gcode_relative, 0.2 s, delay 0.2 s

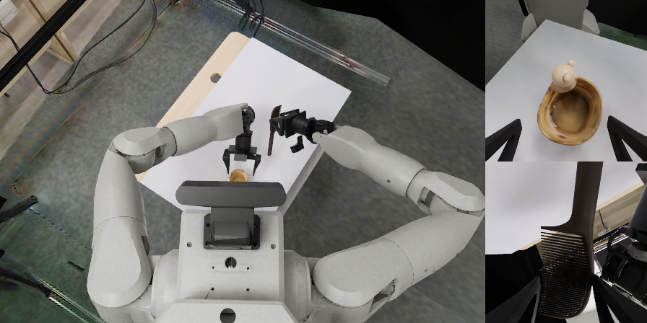R 584 -141 189, 50 66 -57, -54 74 39, 54. L 421 -12 80, -76 6 -64, 10 100 -1, 90. Camera -12 -21 1445, 33 0 -94, 1 -100 0

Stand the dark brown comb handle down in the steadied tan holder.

T1 G91 G1 X-16.9 Y9.1 Z18.8 A1.3 B-4.5 C3.1 S41.4
T2 G91 G1 X2.0 Y1.9 Z-0.2 A-0.6 B3.3 C4.9 S89.6
